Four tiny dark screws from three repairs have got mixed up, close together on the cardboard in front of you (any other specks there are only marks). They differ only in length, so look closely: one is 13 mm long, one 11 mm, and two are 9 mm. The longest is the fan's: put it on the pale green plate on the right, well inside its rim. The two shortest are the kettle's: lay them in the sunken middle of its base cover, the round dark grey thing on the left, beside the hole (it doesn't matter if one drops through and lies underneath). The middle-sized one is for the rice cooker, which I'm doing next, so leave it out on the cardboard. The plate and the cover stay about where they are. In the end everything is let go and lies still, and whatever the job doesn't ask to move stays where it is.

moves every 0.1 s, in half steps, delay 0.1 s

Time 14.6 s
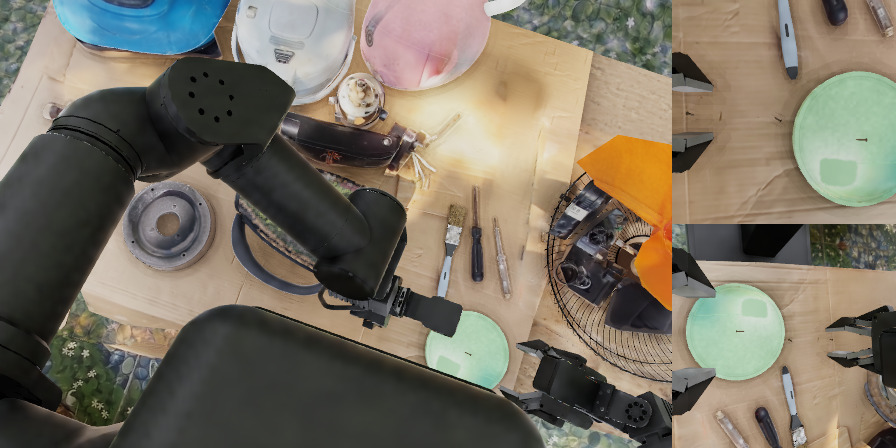C579 R566711236452585522542500591061e596616153 L521731261521598493465501406036e462617297

hold
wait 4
L497506497499500501472
L496510496499500501472
L497508497500500500482
L500510497e479528490
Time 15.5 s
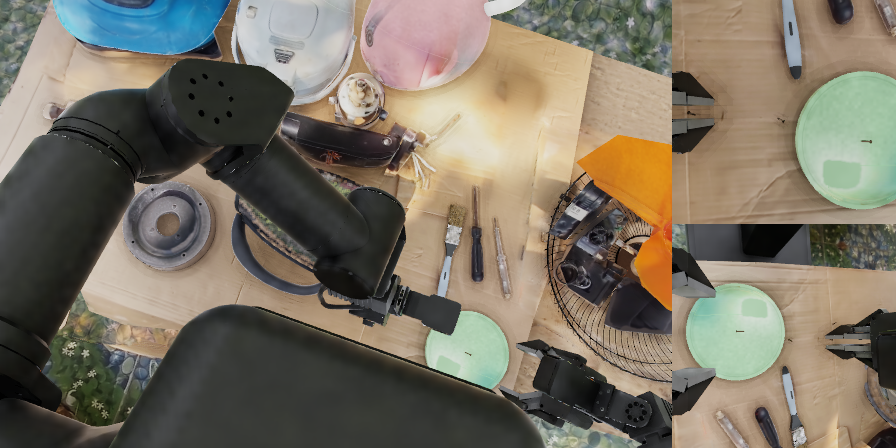C579 R566711236452585522542500591061e596616153 L521732261520598493465500406008e461619296

L501512499e476534488
L498510493
L500504494
hold
L501502501e484518493
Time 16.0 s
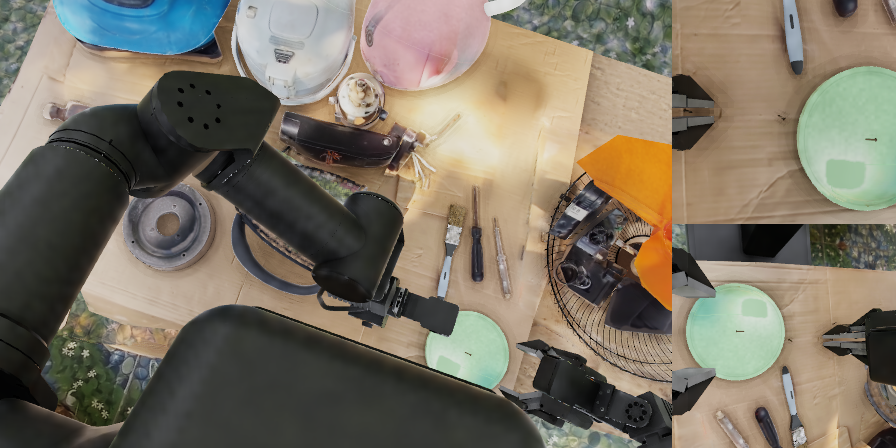C579 R566711236452585522542500591061e596616153 L520734260520598492466500406008e458623295

Le480522492
L498502493
L501502499
hold
L500502503
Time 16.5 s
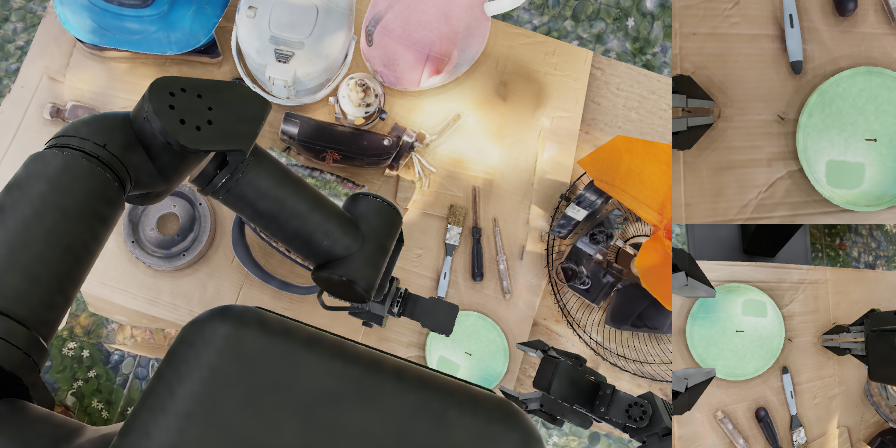C579 R566711236452585522542500591061e596616153 L520734260520598492466500406008e456625294

L500502500e481520490
L499504501e480522489
L499504496
hold
L500502506
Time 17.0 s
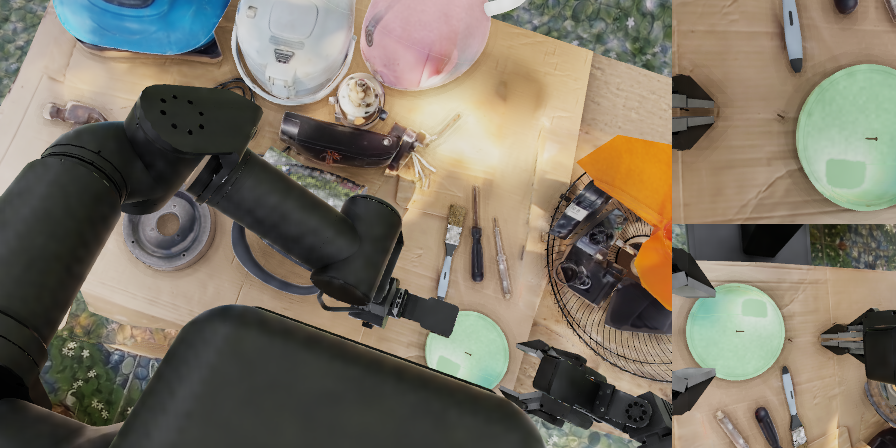C579 R566711236452585522542500591061e596616153 L521735260520598492466499406008e454628293

L499502504
L500504503e486516492
L500504503e484518490
L500500500
L500500500
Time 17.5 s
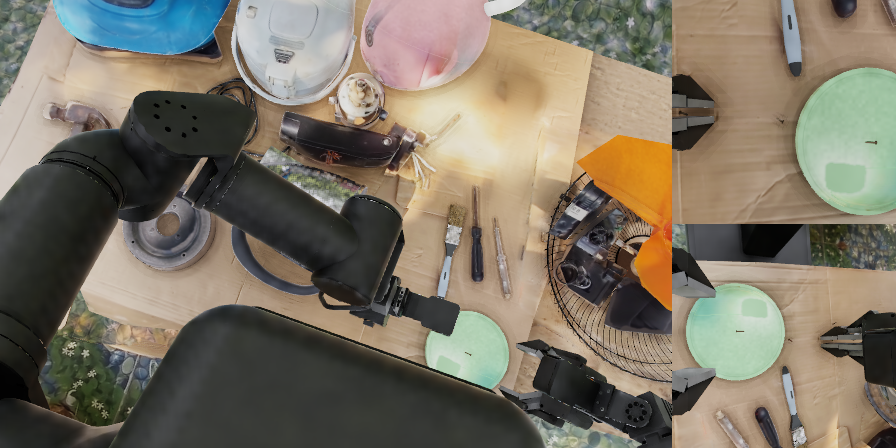C579 R566711236452585522542500591061e596616153 L521735261521598493466500406008e453629292

hold
hold
L500500500500500500495
L500500500500500500495
hold
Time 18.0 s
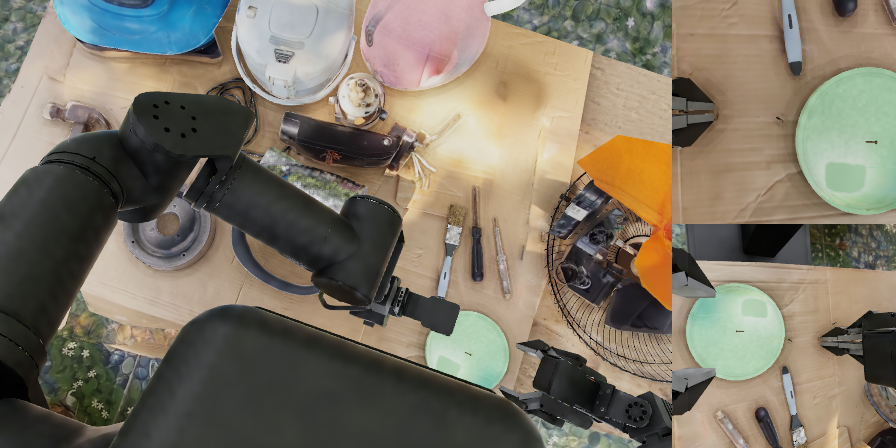C579 R566711236452585522542500591061e596616153 L521735261520598492466500406002e453629292

hold
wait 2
L500494500
L500486500
L500472500
L500462500
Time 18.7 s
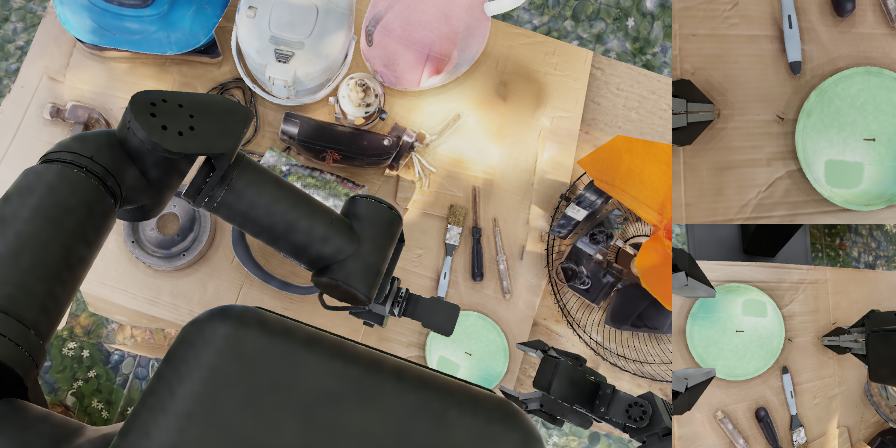C579 R566711236452585522542500591061e596616153 L520732260520598492466499406002e452629292

L501460499
L503462497
L503478500e489504500
L501492501e490508496
L499500496
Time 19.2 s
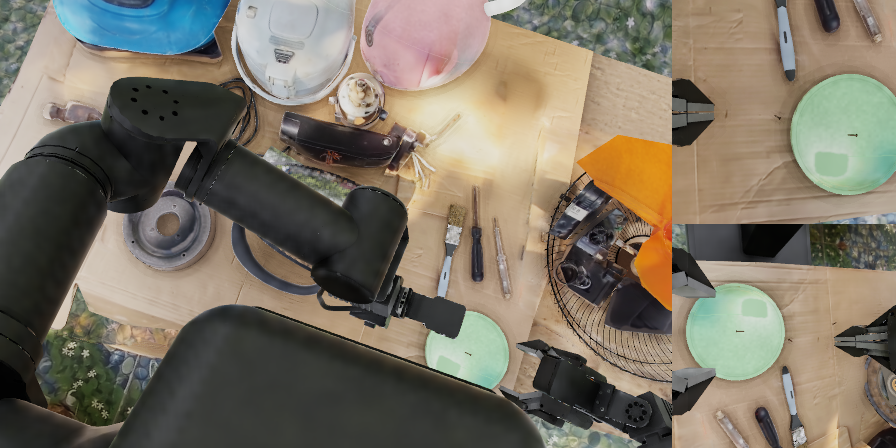C579 R566711236452585522542500591061e596616153 L521726260520598493466500406002e450628294

hold
hold
hold
L479484493500494497500
L456470485500488497500
L416468478499474496500
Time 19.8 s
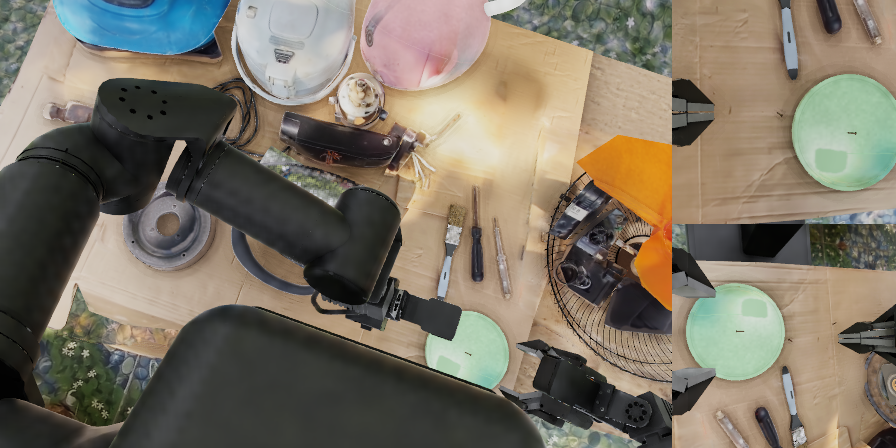C579 R566711236452585522542500591061e596616153 L514721258523597495473502404002e438629292

L393468472498464493500
L369484474496460493500
L365494478494460492500
L358502497496458493500
L354504510497458494500
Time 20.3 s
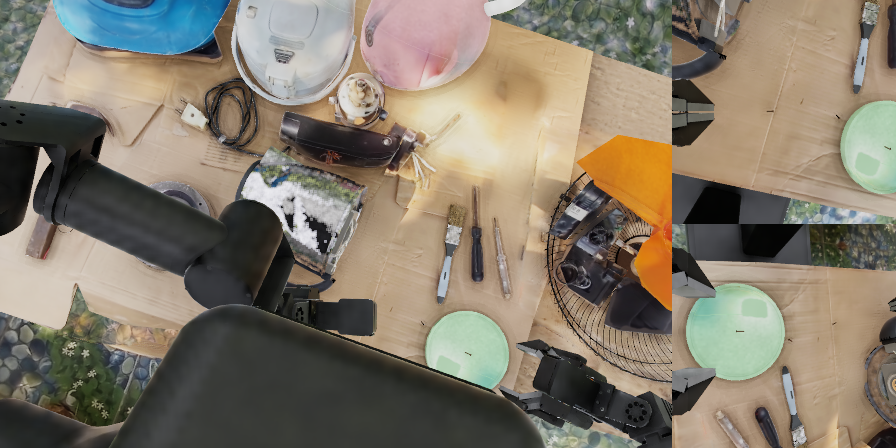C579 R566711236452585522542500591061e596616153 L484718257533594504509501400002e404624286

L358504527499474499500
L361502538497490503500e395406468
L377498565e416406472
L386498587
L404496605504482499500
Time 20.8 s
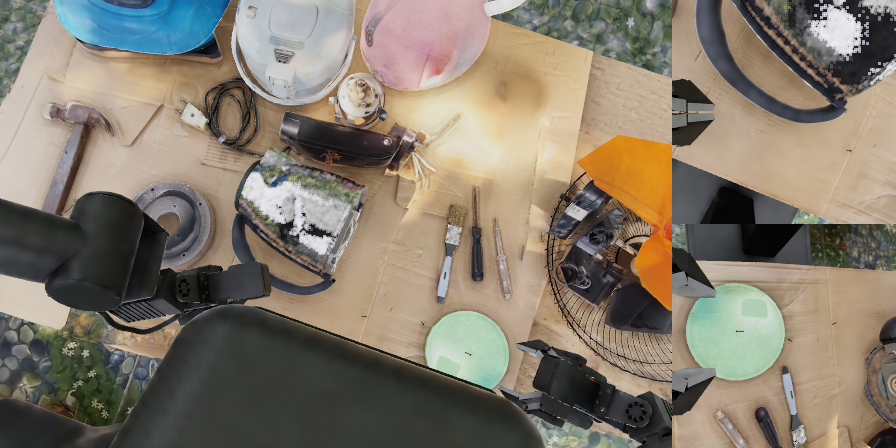C579 R566711236452585522542500591061e596616153 L456718268533594504515499401002e380608277

L416496616506466497500
L430512613504464496500
L438528604504466496500
L456540572504472496500
L468544542503480497500
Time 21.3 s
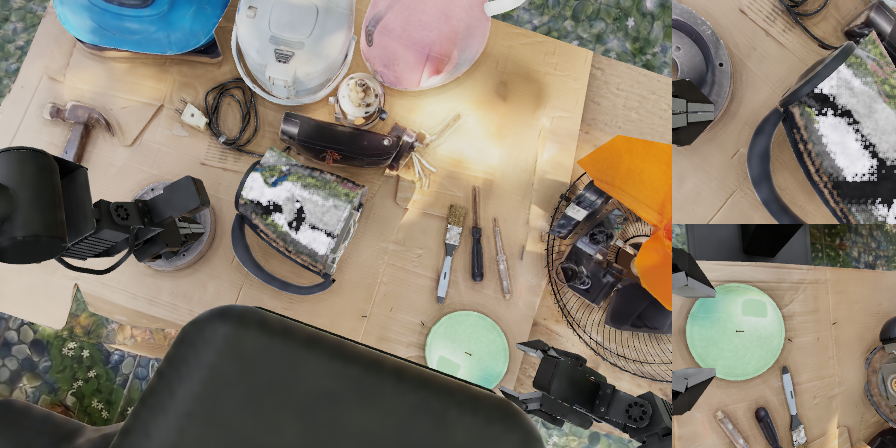C579 R566711236452585522542500591061e596616153 L439723295535592518544500410002e374600273

L483540517501488499500
L489534506500490500500
L497520497
L499508496
hold
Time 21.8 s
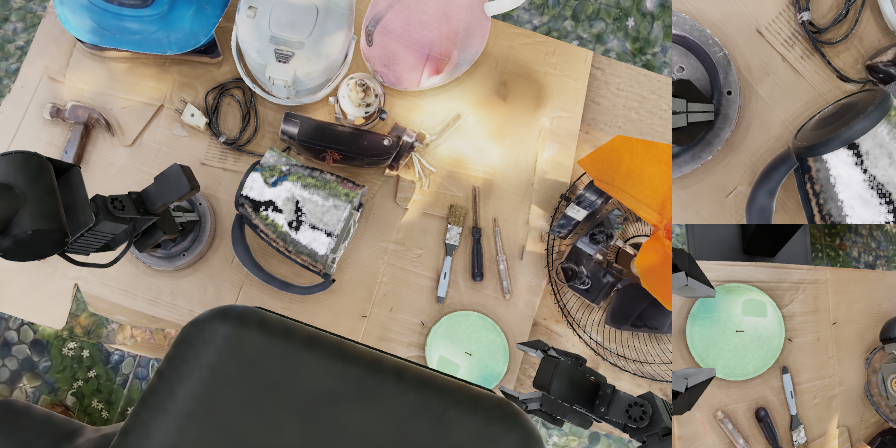C579 R566711236452585522542500591061e596616153 L437728296534592520549500413002e376603274

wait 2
L499500499500500500508
L499500499500500500508
L500498500500500500506
L500496500
L500484500
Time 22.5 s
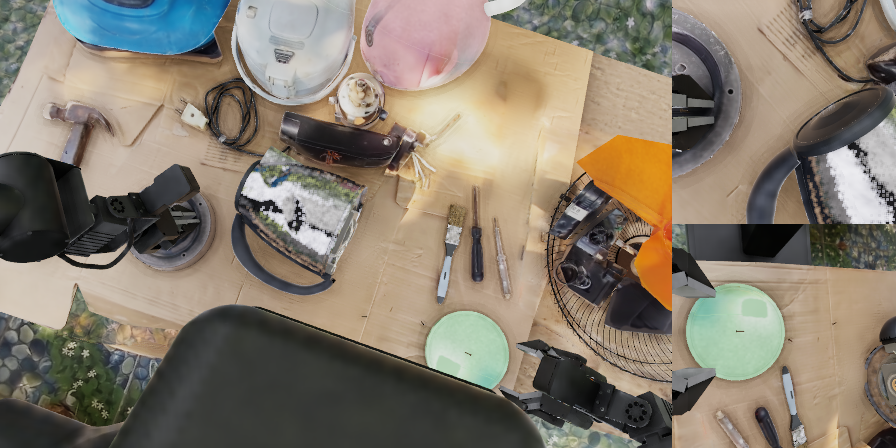C579 R566711236452585522542500591061e596616153 L437728296534592519549500413008e375602273

L499472501
L520446485500512500527
L543424467500522500527
L574430443503528497518
L591448426503532497505
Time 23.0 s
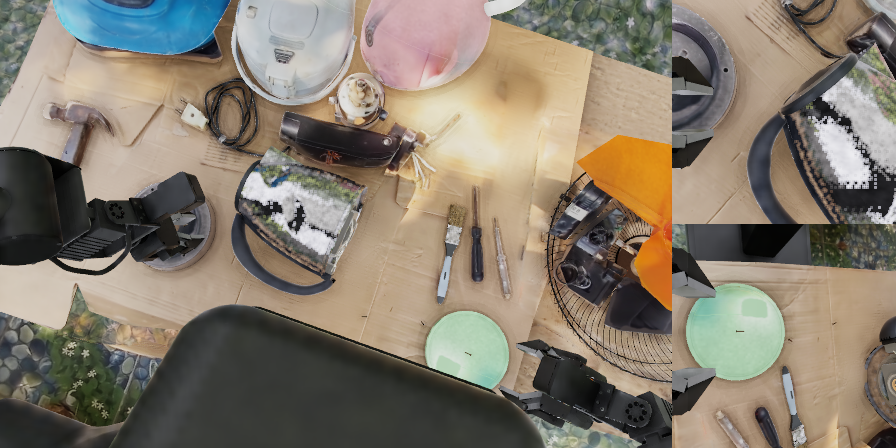C579 R566711236452585522542500591061e596616153 L447715286536592514535501406035e375601274

L603468413500534497500
L609480416500536497500
L619488426499522499500
L627490434500508497500
L635490444501504496500
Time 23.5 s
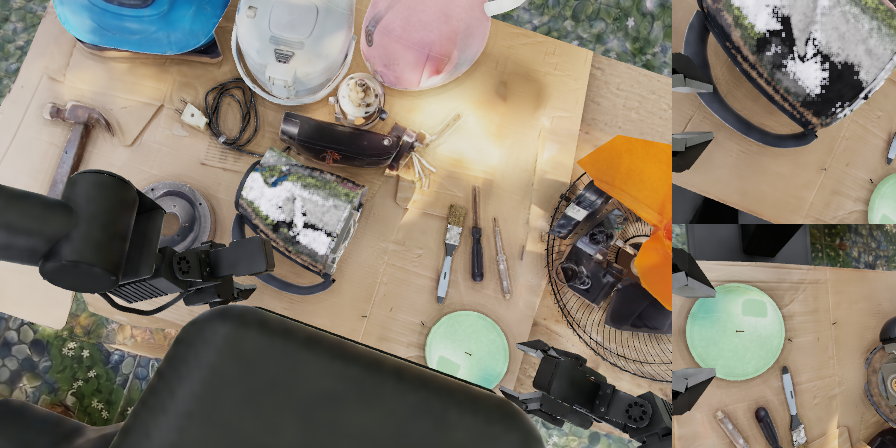C579 R566711236452585522542500591061e596616153 L472711269537592508518501402035e387610282

L635492447e620572557
L636494454498520493500e627554556
L636494459497538489500
L632498464497548486500
L634500468498554484500
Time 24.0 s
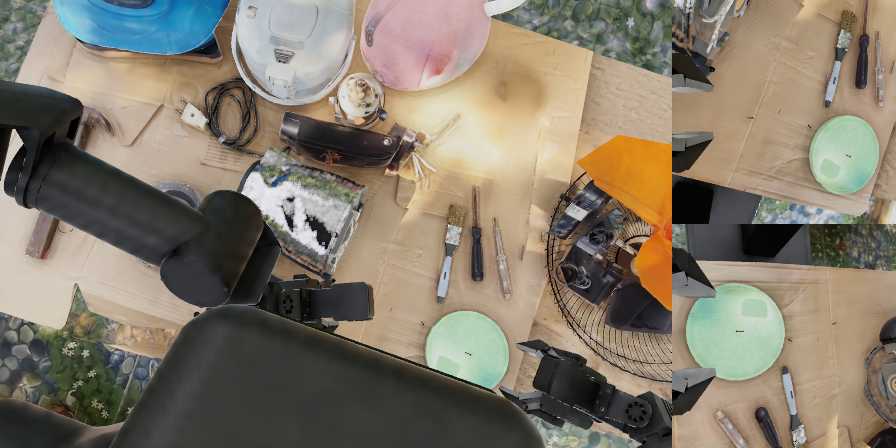C579 R566711236452585522542500591061e596616153 L505711256544590495496497400035e416623293

L628516474500556486500
L627526478498558484500
L609546488500554486500
L595562497501550487500
L558566503500540492500
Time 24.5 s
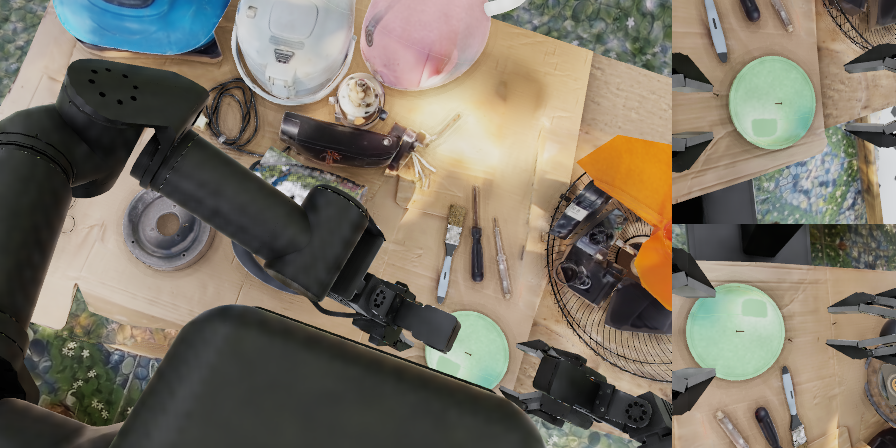C579 R566711236452585522542500591061e596616153 L535720250547583469447498415035e443625296

L533558509501530493500
L513548510500516497500
L507536507500506500500
L503518503
L500506500e496510493
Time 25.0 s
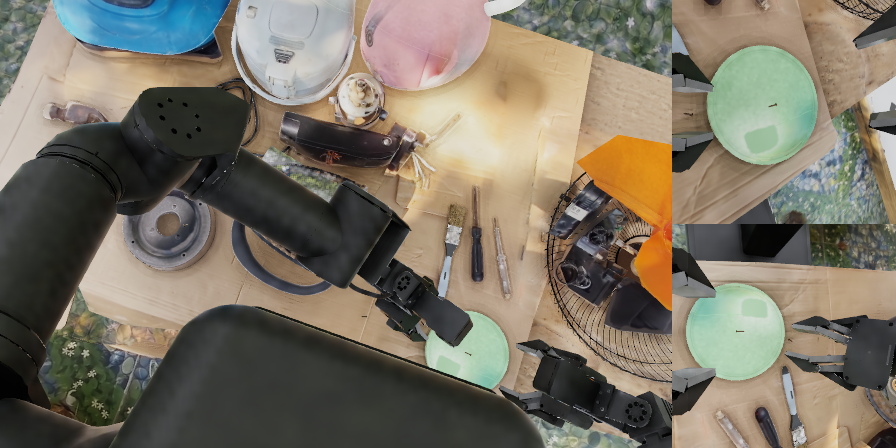C579 R566711236452585522542500591061e596616153 L539730252544582463435500424035e453628293

Le493508496
hold
hold
hold
L499504501500500500474
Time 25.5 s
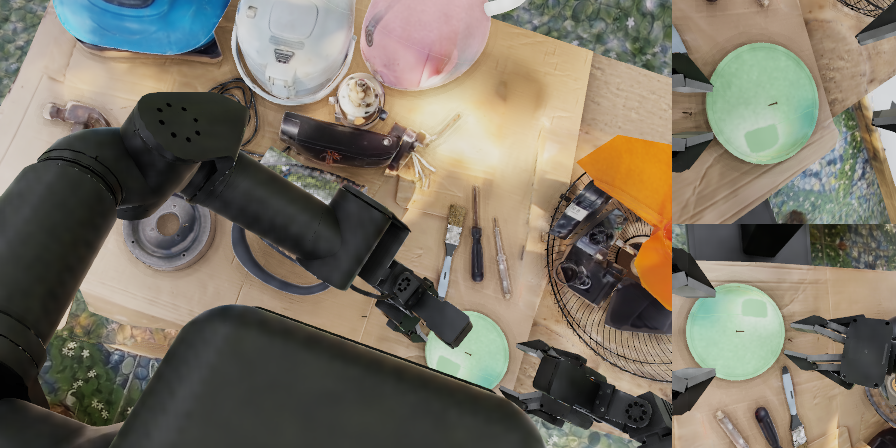C579 R566711236452585522542500591061e596616153 L539730251544581463435500424035e452630292

L499510501500500500474
L499510499500500500482
L500512497500500500495
L501514496e490520485
L499512496e487520485
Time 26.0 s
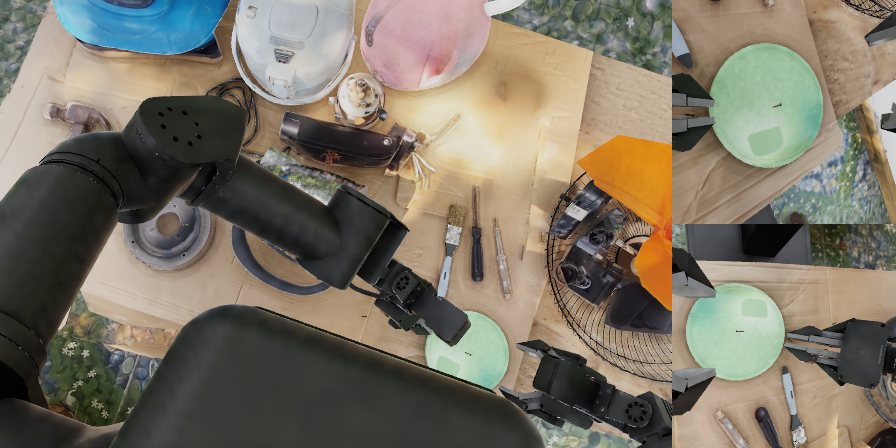C579 R566711236452585522542500591061e596616153 L539732252544582463435501424009e452631291

L499506496
L499504501
hold
L500502500
Le490512490
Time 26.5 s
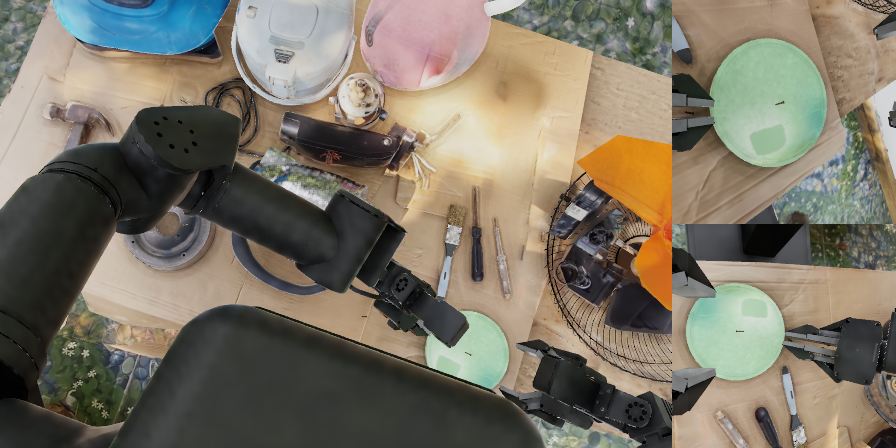C579 R566711236452585522542500591061e596616153 L539733251544582463435500424009e451633289

L500502500e488514489
L500504497
hold
hold
L500502500
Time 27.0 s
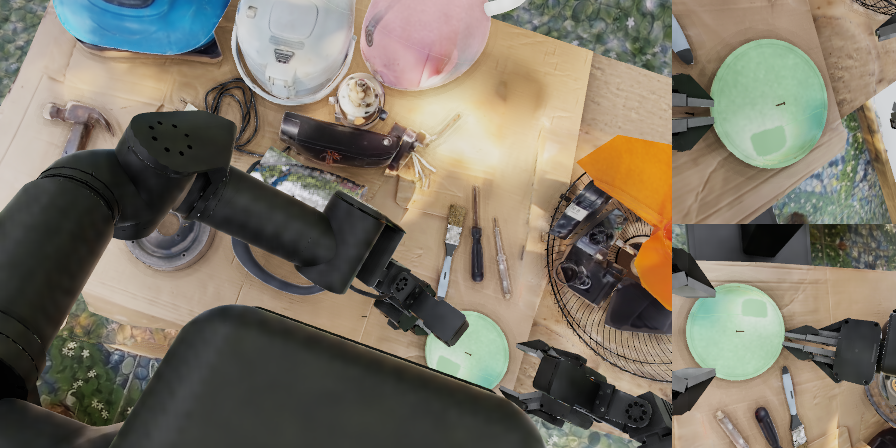C579 R566711236452585522542500591061e596616153 L539734251545581463436500424009e450634288

L500500500
hold
hold
hold
L500500500500500500495
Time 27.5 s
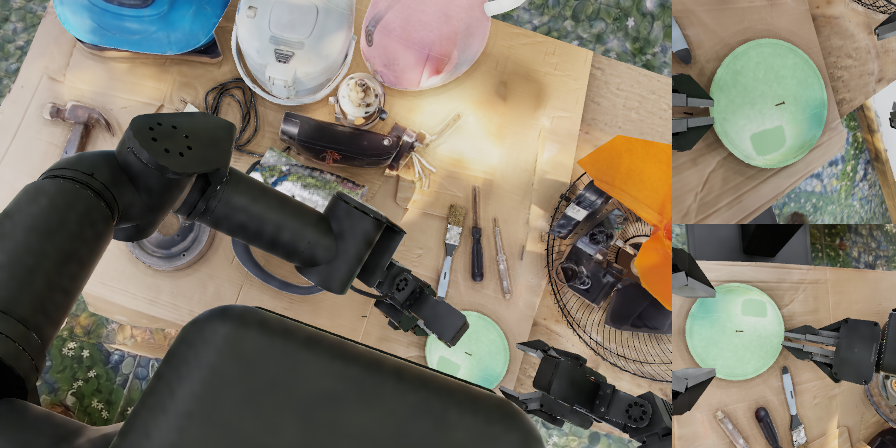C579 R566711236452585522542500591061e596616153 L539734251544581463435500424009e450635288

L500500500500500500495
L500500500500500500495
hold
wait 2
L500492500500500500509
L500486500
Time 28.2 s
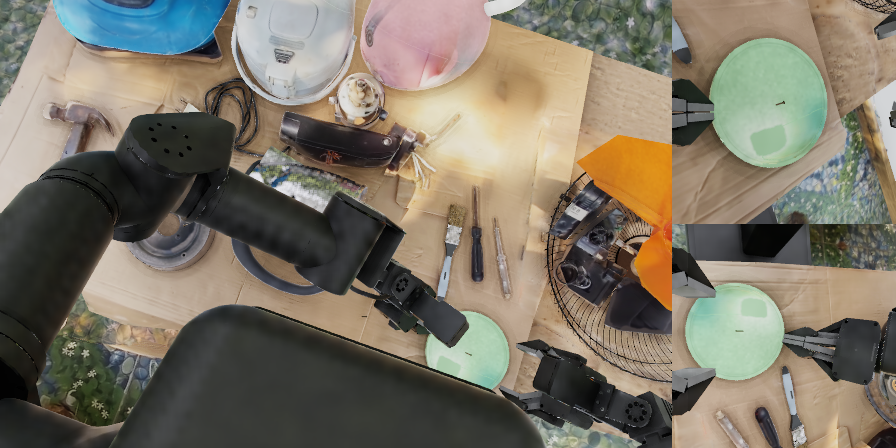C579 R566711236452585522542500591061e596616153 L539734251544582463435500424002e449634288

L503470500
L503460500
L503458500
L501462499e483492509
L501478499e486500503
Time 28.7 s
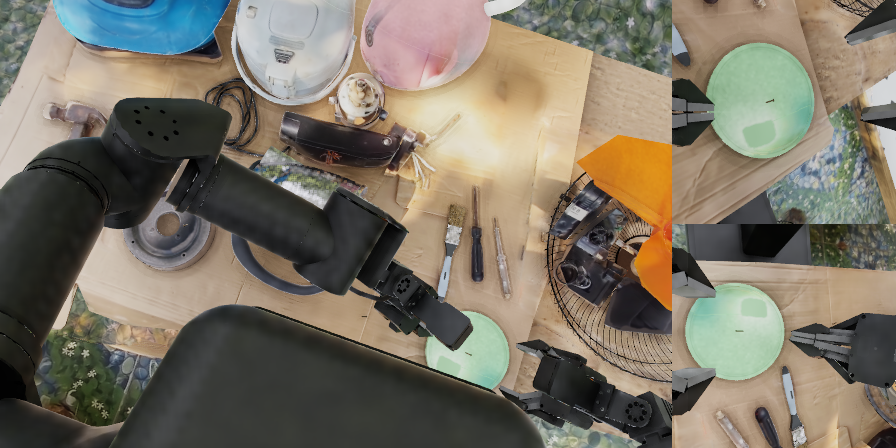C579 R566711236452585522542500591061e596616153 L539725251544582463435500424002e447632291

L503492497
hold
hold
hold
L479486496500490503500
L457472492500482506500
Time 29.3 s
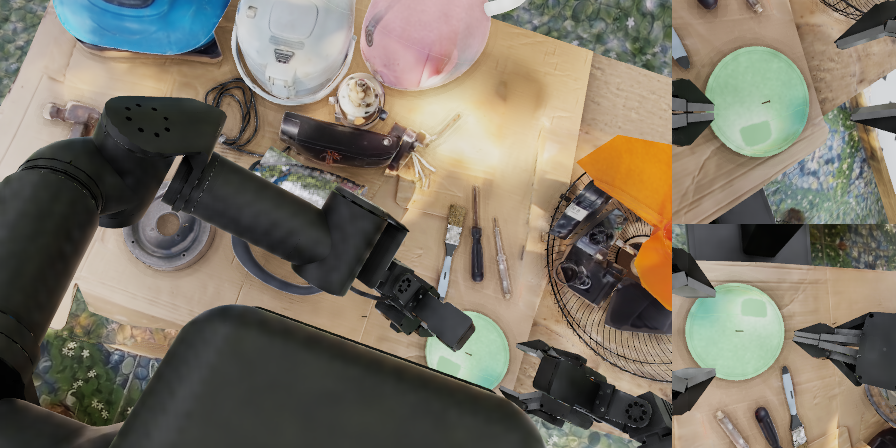C579 R566711236452585522542500591061e596616153 L536723250545582465439500421002e440632291

L425468489502468510500
L404468493503454514500
L388478492500450517500
L388488498502450516500
L384496502503450517500
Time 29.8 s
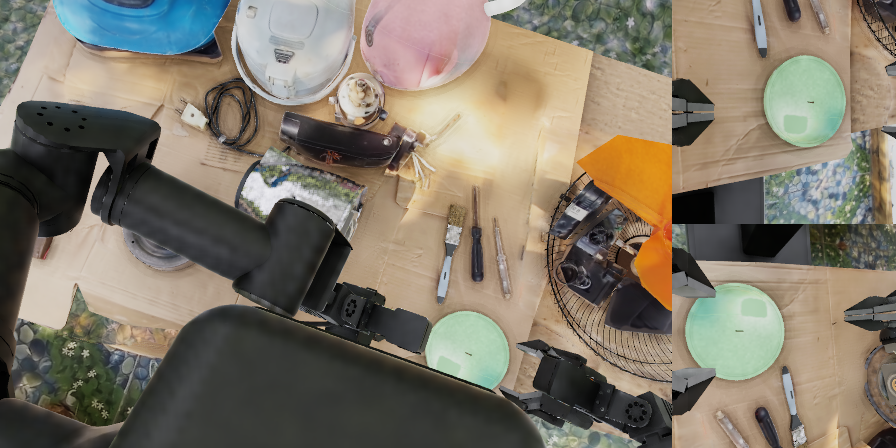C579 R566711236452585522542500591061e596616153 L511717251543589489478499403002e419633286

L381500502502448518500
L383504506500448517500
L381506511500448517500e409478462
L377504518500466511500e408446481
L375502524500488506500
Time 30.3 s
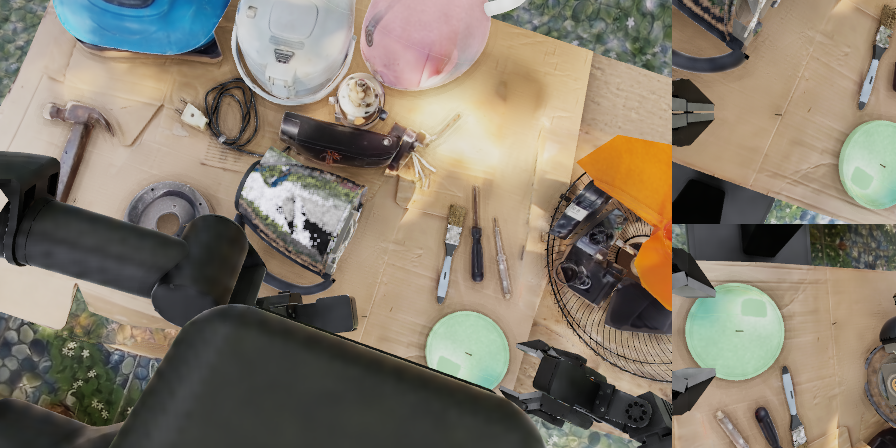C579 R566711236452585522542500591061e596616153 L485718255534594505516500401002e397629277

L371502536
L374500545
L379498559500492503500
L384498566500484500500
L393498583503474497500
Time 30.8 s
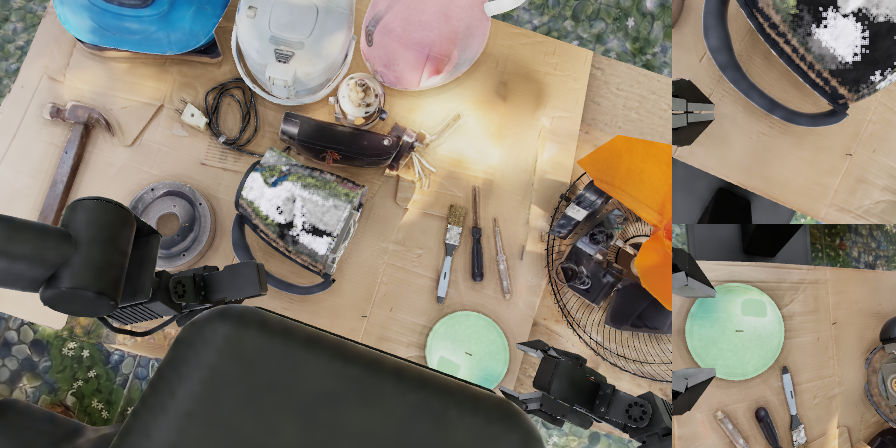C579 R566711236452585522542500591061e596616153 L455717268534594507521499402002e377609272

L396500588504468499500
L412516582503470497500
L428532575503472497500
L450542549501478499500
L469544529500486500500
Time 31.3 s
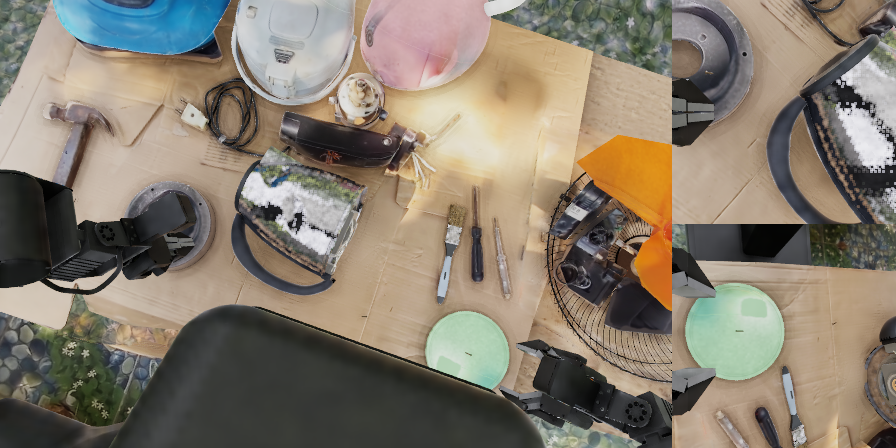C579 R566711236452585522542500591061e596616153 L435723288534592518546501411002e371599267

L487538510499490499500
L492530503500492497500
L496518499
L499508496
L503502497
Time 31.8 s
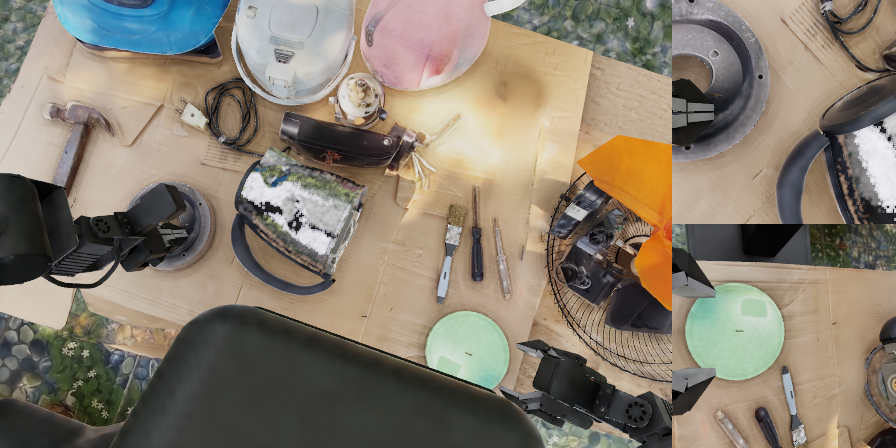C579 R566711236452585522542500591061e596616153 L433728289534592520549500413002e372602268

L503502497
L501502496
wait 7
L500500500499500501514
L500500500499500501508
L501496501
L503494497
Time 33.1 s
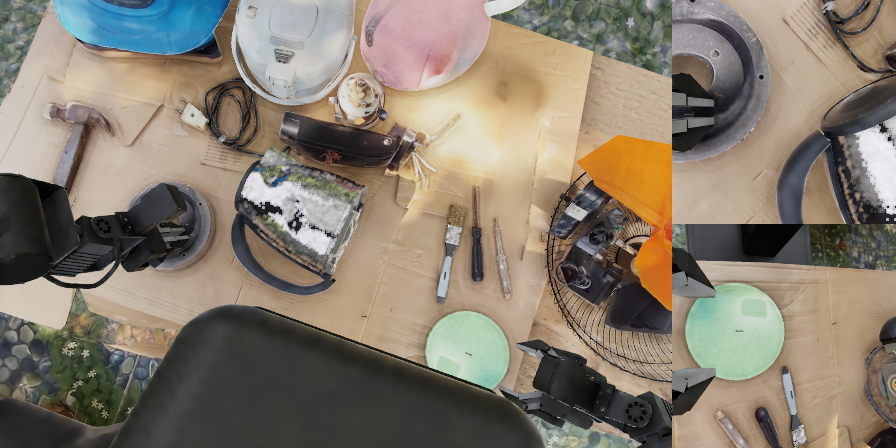C579 R566711236452585522542500591061e596616153 L433728288534592519550499413010e372601268

L501482501
L497472506
L497450509503500500540
L499434510503500500540
L499436513503498500540
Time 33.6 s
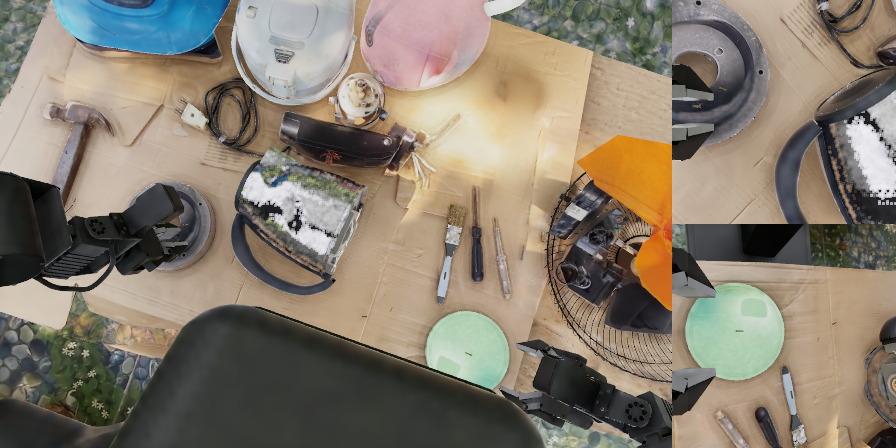C579 R566711236452585522542500591061e596616153 L433718287534592518550499413046e370596266

L502444513503500500521
L500468511503500500510
L500486511
L500496508
L500496508
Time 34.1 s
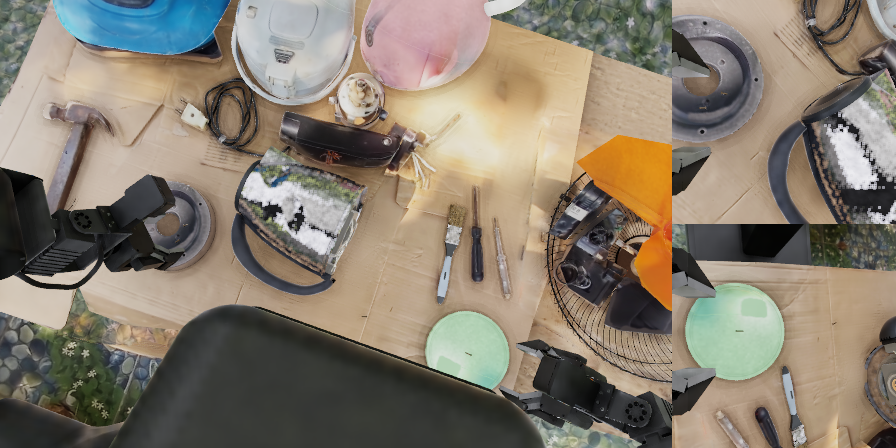C579 R566711236452585522542500591061e596616153 L433713288533592518550499413061e368591264

L500496508
L500496508
L500496508
L500498506
hold
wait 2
